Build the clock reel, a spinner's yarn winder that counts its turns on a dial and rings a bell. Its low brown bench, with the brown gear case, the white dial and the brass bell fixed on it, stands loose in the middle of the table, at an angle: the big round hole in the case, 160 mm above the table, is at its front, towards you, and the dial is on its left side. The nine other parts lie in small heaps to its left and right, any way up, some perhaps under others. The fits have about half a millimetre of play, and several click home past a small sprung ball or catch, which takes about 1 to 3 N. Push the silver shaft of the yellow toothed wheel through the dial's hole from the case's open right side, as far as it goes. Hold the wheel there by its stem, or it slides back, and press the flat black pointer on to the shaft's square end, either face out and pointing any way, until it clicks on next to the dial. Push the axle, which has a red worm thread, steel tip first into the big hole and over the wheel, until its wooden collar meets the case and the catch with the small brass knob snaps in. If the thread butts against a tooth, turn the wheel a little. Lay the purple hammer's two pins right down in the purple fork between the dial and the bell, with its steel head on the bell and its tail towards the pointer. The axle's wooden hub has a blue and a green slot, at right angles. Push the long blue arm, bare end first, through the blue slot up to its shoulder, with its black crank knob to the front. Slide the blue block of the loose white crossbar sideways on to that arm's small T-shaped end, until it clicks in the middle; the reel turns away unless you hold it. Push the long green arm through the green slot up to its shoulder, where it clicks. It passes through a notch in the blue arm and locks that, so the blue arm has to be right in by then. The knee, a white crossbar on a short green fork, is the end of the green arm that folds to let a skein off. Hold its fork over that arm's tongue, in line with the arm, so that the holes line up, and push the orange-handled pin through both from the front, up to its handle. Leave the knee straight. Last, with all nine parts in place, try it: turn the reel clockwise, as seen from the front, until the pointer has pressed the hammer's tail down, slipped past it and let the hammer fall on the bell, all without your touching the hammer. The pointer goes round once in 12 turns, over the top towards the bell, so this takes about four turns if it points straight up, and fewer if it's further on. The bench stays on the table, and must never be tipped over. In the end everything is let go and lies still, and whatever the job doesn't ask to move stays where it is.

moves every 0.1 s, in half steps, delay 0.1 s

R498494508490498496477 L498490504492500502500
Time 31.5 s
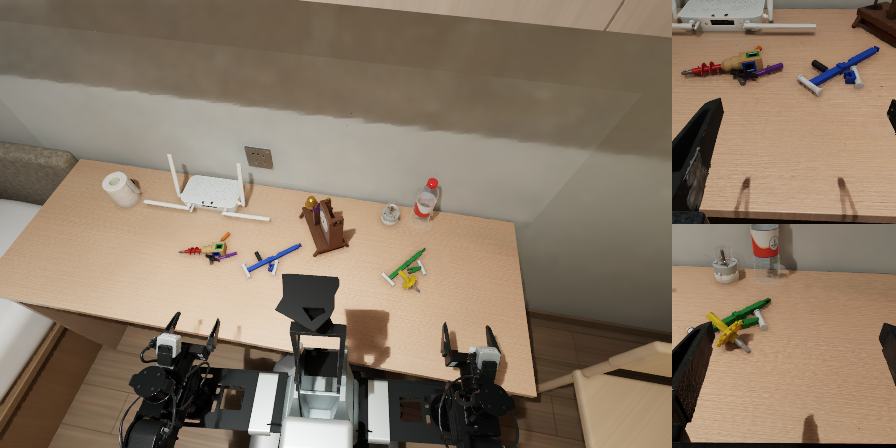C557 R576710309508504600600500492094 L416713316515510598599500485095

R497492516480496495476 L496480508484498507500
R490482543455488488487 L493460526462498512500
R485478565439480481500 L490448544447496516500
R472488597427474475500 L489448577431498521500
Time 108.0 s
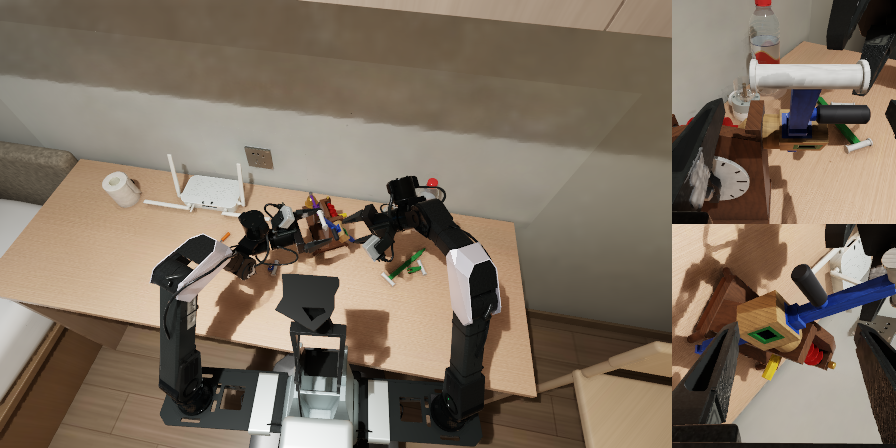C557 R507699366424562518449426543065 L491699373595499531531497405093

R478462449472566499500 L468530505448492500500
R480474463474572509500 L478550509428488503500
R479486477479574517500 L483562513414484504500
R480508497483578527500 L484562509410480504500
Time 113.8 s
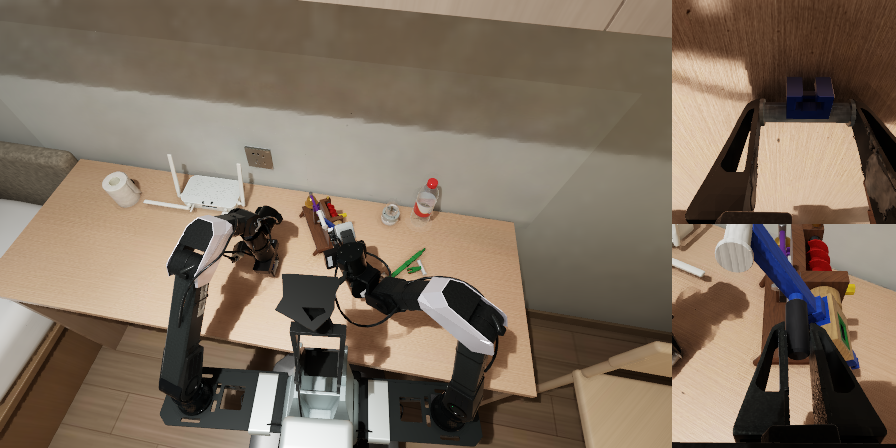C557 R499704367471535589595498531012 L453752367519598498515500599049

R528492509 L504460502504506498490
R543492514 L508448504506514496490
R553496518 L521450511518536489490
R553504518 L533462515525552483490
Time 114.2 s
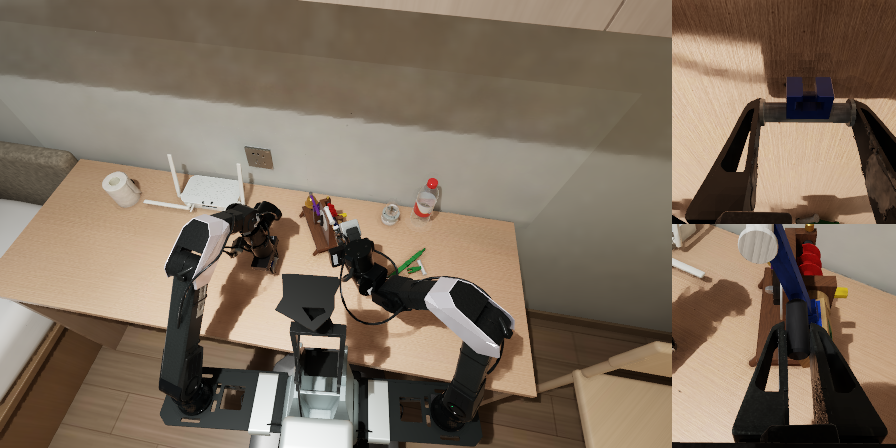C557 R503702368469534589594499533013 L454746367520598498523497597049

R541510514 L543480514533566480490
R528512509 L547492514539576480490
R514510503 L546494510541578484490
R508506502 L544492510543576484490
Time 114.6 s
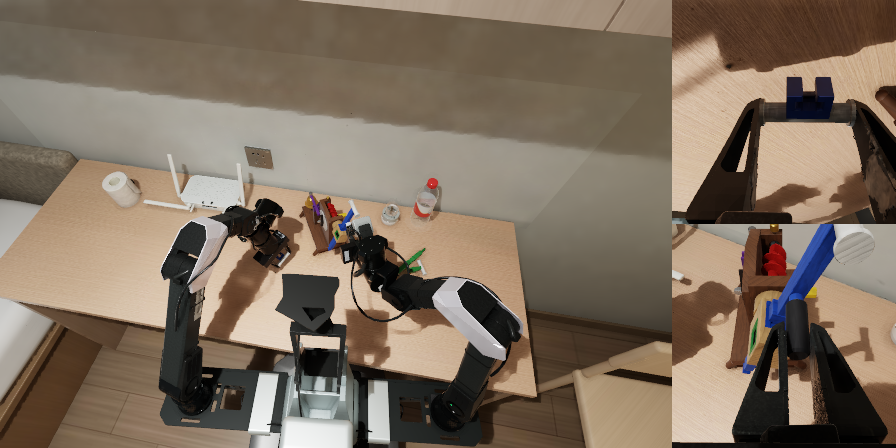C557 R509703371471534590595499531013 L462744371535593509569468565049

R504504502 L546488508547576486490
R504504502 L544488506551574488490
R504504500 L544484502554572490490
R504504500 L540482500556570489490
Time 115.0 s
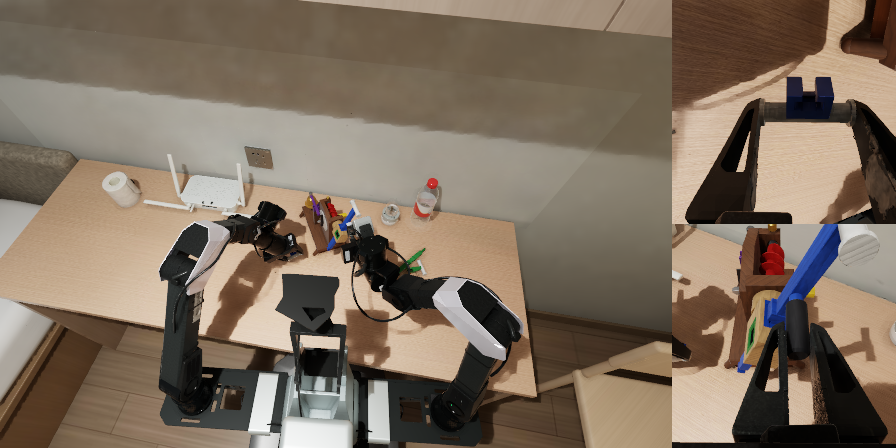C557 R509703371471534590595499531013 L471742373550585518585448504049

R504504500 L540478498558568491490
R502504500 L538476496560568493490
L538472494562566495490
L536472492564562495490
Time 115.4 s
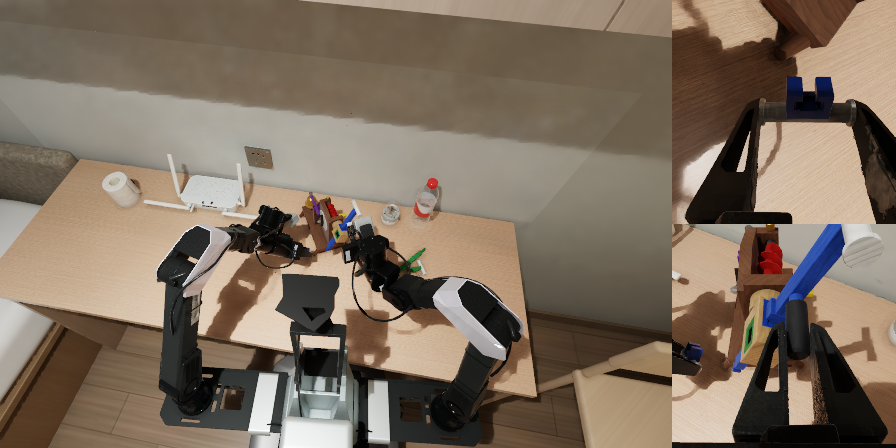C557 R510703371471534590595498531013 L478739373564573523569457442049

L534472490566560497490
L532472489564556497490
L530476491550542498490
L528484493538530498490
